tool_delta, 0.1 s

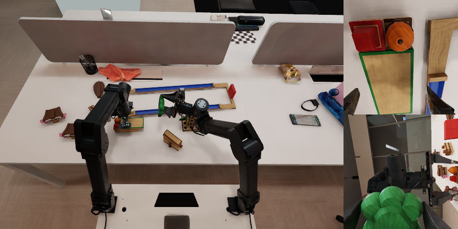R -31 695 507, -96 -13 26, -16 98 -11, 70. L -211 842 488, 3 100 3, -6 -3 100, 84. Camera 915, 2 85 53, 100 -2 0

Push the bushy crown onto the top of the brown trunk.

R499506505500498501459 L485505481486491506501
